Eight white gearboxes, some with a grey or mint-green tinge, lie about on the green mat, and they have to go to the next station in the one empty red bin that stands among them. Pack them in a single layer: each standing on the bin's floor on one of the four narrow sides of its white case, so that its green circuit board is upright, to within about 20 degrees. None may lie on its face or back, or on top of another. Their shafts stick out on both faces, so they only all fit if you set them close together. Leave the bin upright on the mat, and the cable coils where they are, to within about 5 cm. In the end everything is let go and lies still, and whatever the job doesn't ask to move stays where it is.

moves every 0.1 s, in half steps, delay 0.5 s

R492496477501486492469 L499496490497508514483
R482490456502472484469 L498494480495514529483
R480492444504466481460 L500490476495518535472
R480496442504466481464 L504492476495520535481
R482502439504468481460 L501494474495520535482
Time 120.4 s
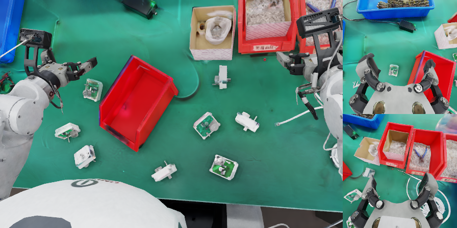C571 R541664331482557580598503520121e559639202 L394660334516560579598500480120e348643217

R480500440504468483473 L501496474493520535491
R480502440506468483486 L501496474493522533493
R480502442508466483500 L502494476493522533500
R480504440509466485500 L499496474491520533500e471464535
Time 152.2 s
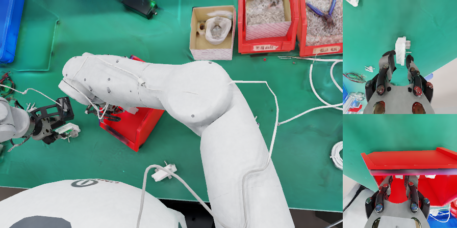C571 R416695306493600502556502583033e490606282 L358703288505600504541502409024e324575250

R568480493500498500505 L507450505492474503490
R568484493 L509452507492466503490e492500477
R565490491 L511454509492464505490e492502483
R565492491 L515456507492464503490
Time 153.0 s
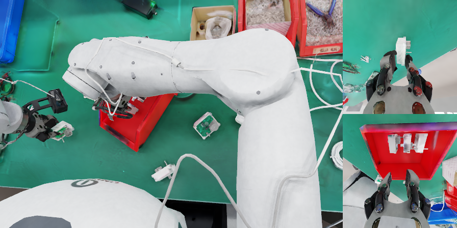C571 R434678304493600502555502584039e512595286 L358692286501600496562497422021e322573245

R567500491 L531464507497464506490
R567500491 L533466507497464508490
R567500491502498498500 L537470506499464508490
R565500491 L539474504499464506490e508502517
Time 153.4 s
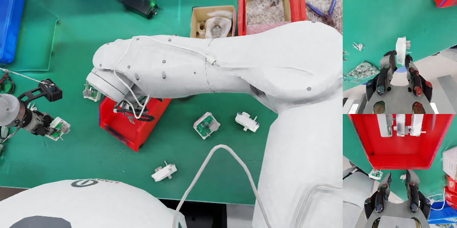C571 R445678302493600503555502584039e523592285 L361685287499600491580495440021e322572245

R565500491 L541476504501464506490e508506517
R567500491 L543480504503464506490
R567500491 L545482504505466506490
R565500491 L545484504505464506490
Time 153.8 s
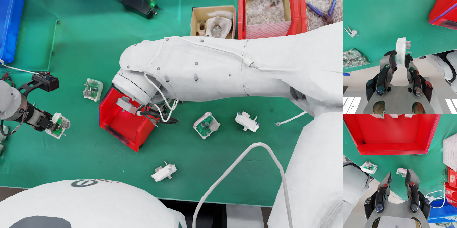C571 R458677300493600503555502584039e535589282 L367678287496599487593499465021e324570249

R565500491 L547486503504464504490
R567500489 L547490503506464503490
R567500489 L547492503508464503490
R565502491 L535488509511462507490
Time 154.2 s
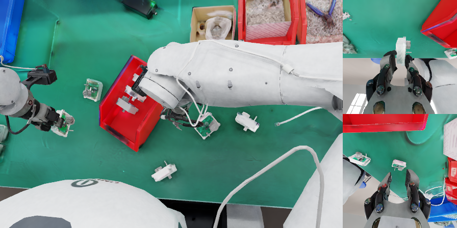C571 R473677297494600503554501584039e548587275 L375673288495599487600505495021e327570253

R565508491 L535488509513460507490e550442533
R565512491500500498500 L537490506513460505490e535472525
R563518490 L541494506512462503490
R560524492 L545496506512464499490
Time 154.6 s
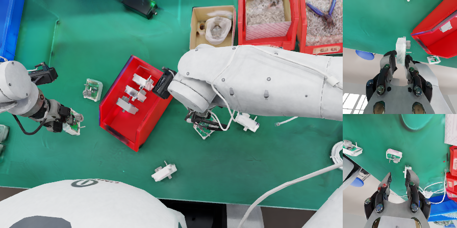C571 R486677295494600503554501584039e558586267 L386671287498599489598505521021e331567259

R549534491 L545498504512466497490
R539538492e519522472 L539498504512470499490e547462524
R525528493e512520481 L524500502508480499490e544460520
R514522497 L519498504508482499490
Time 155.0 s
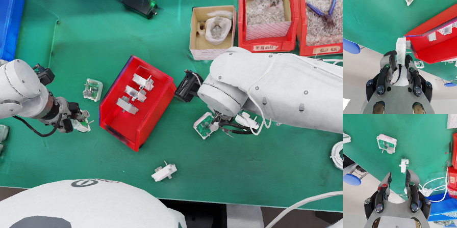C571 R497679294494600503554501584039e566586260 L393670288497600495588505547021e338558264

R506518499 L523498506508476497490
R506518499 L526498503508478497490
R504512500 L516500502506490499490
R504510500 L512500499504492500490
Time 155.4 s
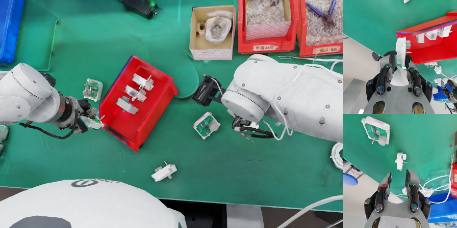C571 R507686292495600503554500584039e570589253 L402669289499600503574499567021e345555269

R502510500500498500500 L512500501504488498490
R504512498 L514500501504488498490
R504512500 L514500503504488498490
R502512500 L514500503504490498490
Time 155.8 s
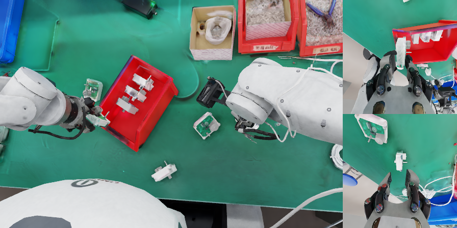C571 R508689292494600503554501584039e571590253 L406669289500600508564494577021e349553271

R502510500 L514500501504490498490
R502508500 L510500499502492500490
R502504500
hold
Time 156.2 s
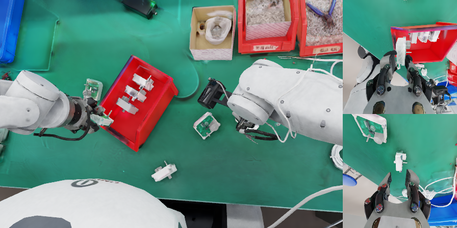C571 R508690292494600503554501584039e571591253 L408669290501599510558491581021e350553272

hold
hold
L500524504498500502490
L502548504493502507490
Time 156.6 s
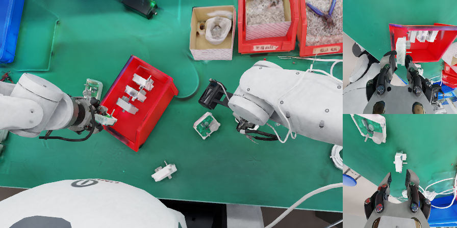C571 R508691292494600503554501584039e571591253 L411669290502599512553489584021e351553273

L498560504489502509490
L495558509487500509490
L495558509489500509490
L495560507493500507490
L496562500e512552521
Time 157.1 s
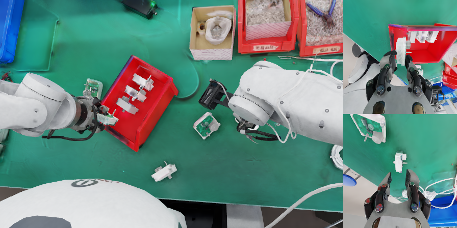C571 R509692292494600503554501584039e571591253 L411672290500599511553491584021e353555275

L498562498e506554518
L500562496
L500560498
R500518500502500502500 L500542500
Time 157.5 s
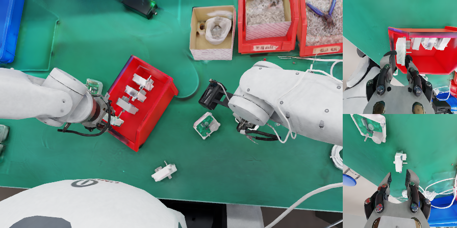C571 R508692292494600503554501584039e571591253 L411684292495600504554500584021e361562282

R500534500504500504500 L502526504
R502542496 L505514508
R502542496 L505510508
R500538498 L502506504500500500514
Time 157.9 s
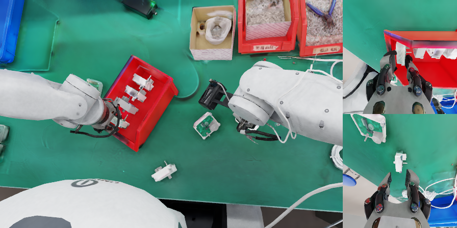C571 R508692292494600503554501584039e570592253 L410697292494600503554501584021e363572285

R500532498 L500504502500500500513
R500518500498500500461 L500476500500500500511
R500508498500500500461 L500448500
R500502500500500502475 L502428502500498500500
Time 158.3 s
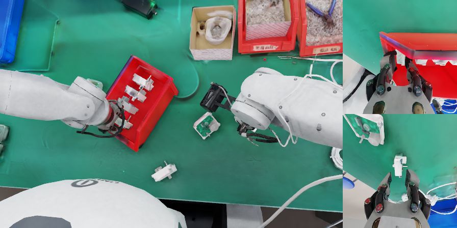C571 R508698292493600505553500585039e570594254 L411701293494600502553502584021e365575287

R498502498500500502480 L504424500500496500500e470458479
R498502500500502500480 L504428502502496500500e472464479
R498472500502502500480 L519440484502482502500
R496442500 L531446467500468504500
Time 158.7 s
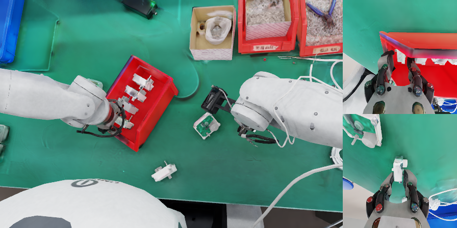C571 R508703292493600505553500585022e569596255 L411697293493600502553502585033e364573286

R487424507504500502490 L534464462500472504507
R479424512506500501490e512490481 L531480469502480504507
R477424512508500501490e511494485 L529488467500480502500e501530508
R483452508 L520494476498488500500e484540506
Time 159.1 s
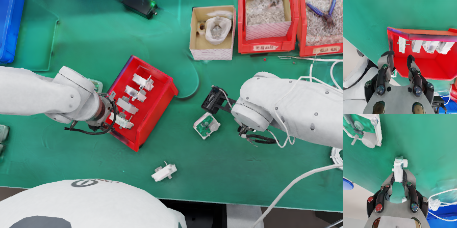C571 R508702292493600505553500585022e569595255 L412685292492600501548503587033e361566283

R473458511504500502490 L523498470498486500500
R461452514504502500490 L528496463500478502500
R456450518506500501490 L530496463498482502500e505546512
R452458519506498501490 L532498461498478504500e499576510
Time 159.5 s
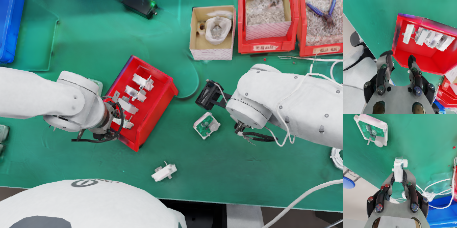C571 R506689293493599507553498585022e571592252 L418678285489599501530503595039e364563284

R444460522506500499490 L541500450498470502500
R457472516 L532500461496482500500
R457480516504500502490 L532502461498482500500e517554506
R448482519504500500490 L538504454500472504500e529562507
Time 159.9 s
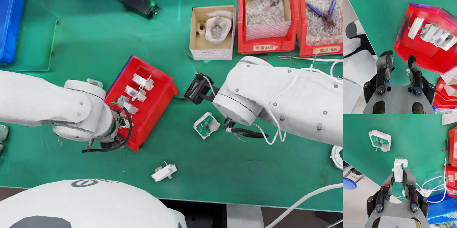C571 R499679295492599511554495584022e569590255 L423677279487599499516503599039e365571286

R434480523506498499490 L546510439496468504500
R434484523506500501490 L547512443496468502500
R436488522 L541520448498470504500e542564500
R434492523504500500490 L537526448498470504500e540570496
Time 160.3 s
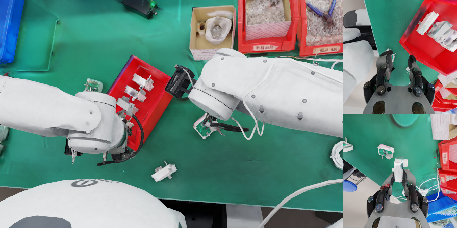C571 R491674298492599514554493584022e564588261 L428677272485599497500504600039e367582288

R434494523506500499490 L533536450496470504500
R434496521 L526542459498470504500
R436496522504500502490 L514534477500480502500
R434498523504500502490 L505522487498490502500e501536488
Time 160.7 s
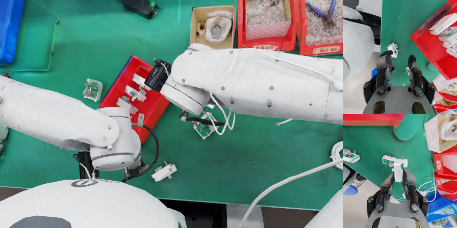C571 R479670303492598517554490584022e556588270 L437679262484598493477503597039e374593289

R434500521506500499490 L502516496500492502500e495530488
R434498521 L501516494498492500500
R459498512 L500510498
R467498511502502502490 L500508500500496502500
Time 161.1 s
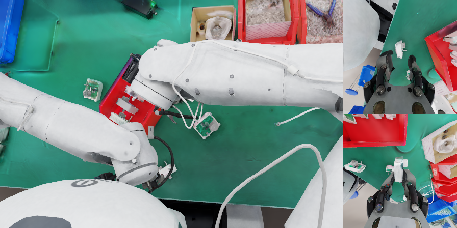C571 R466669308492598521554487583022e544588278 L443685254483598489457503590039e381604288

R463500514e463490510 L500508498500494502500
R459498512504500502490e459488510 L500510498
R479498510 L500506498
R483500508 L500506500500498500500
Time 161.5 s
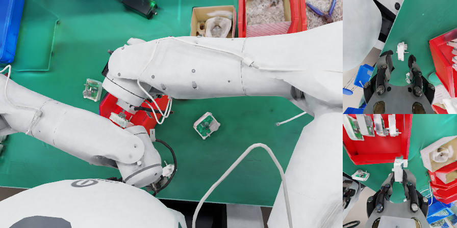C571 R452669312492597524553484583022e532589283 L443689252483598487452503588039e381609286

R481498510 L500506500
R480498506 L500506500500496500500
R484498504 L498506500
R486500503502500500490 L498504500
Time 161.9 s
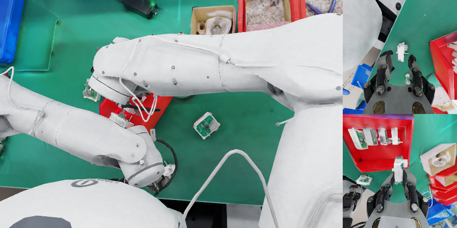C571 R446669314491596526554483583022e526588285 L444690252482598487450503586039e381610286

R486500503 L500504500
R486500503 L500504500
R486500505e482490502 L500504500500498502500
R490500503e488488501
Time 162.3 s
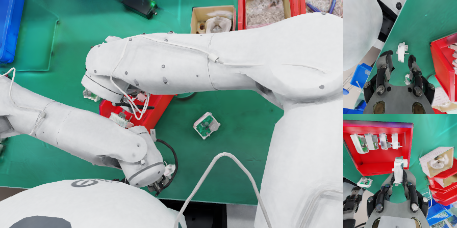C571 R443669316492596527554482582022e522588285 L444691252483598486448503586039e381611285

R498498502
hold
hold
hold
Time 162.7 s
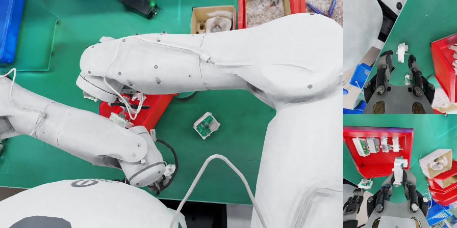C571 R440669316491596527554481582022e520588286 L444691252483598486448503585039e381611285

R500522504494500497490
R501546508487500493490
R504560504485500489490
R506562499487500487490
R504560498491500491490
R504562498493502493490
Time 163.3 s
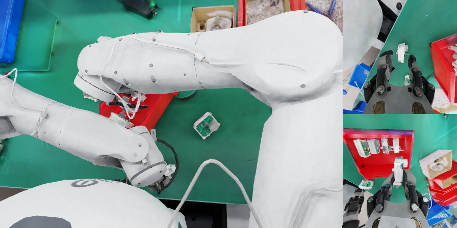C571 R439670317492596527554482582022e518587286 L444691252482597486447503585039e382611285

R504562498
R502562498
R502562496
R500562496
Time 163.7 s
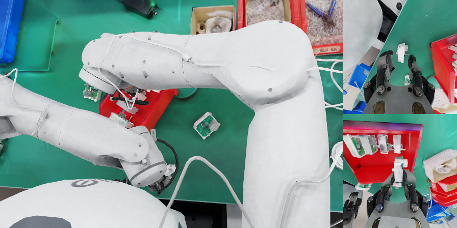C571 R440681318498598518552485584022e512592286 L444691252482597486447503585039e382611285

R500544496
R502526498
R500512500
R500510500
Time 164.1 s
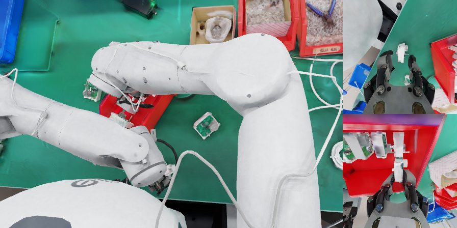C571 R440693318501599517552486584022e509599286 L444691252482597486447503585039e382611285

R500506500500498500514
R500506500500498500513
R500480500500500500511
R500454498
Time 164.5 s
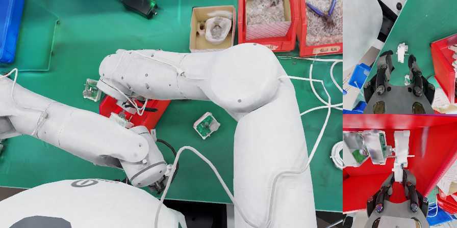C571 R441700318501599516553486584022e507603285 L444691252482597486447503585039e382611285

R498432502
R500426502e523468506
R500428502e520470504
R511432493498502500513
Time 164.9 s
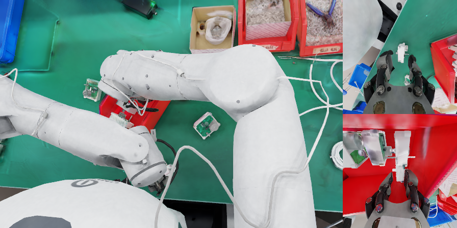C571 R440700317501599516552486584033e507602285 L444691252482597486447503585039e382611285

R523432484496504498513
R519454488496504498508
R528474481492506497522
R545486467485510491521e522470500
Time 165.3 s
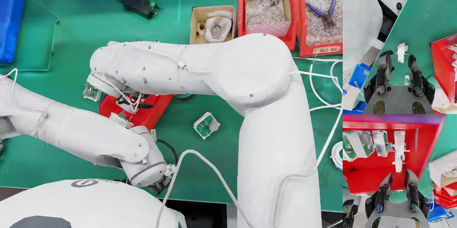C571 R440687317501599516552486584033e510597286 L444691252482597486447503585039e382611285

R555490464487510491533e528466497 L504516502509500489500
R555494468491510493522 L511530505516500478500
R557498464492512497515 L504538498512500483500
R555500462494510499505 L502540496507500489500
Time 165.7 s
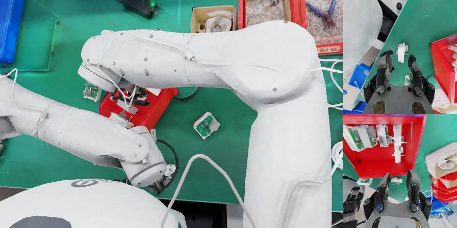C571 R444678314503599513554488584049e514591286 L444691252482597486447503585039e381611285

R554500460498510502500e555476487 L498538496e484534479
R552500461501510506500e561476482 L496534498e488532481
R557498464505510508500 L498520496500500500461
R555498462507512511500 L500508500500500500461
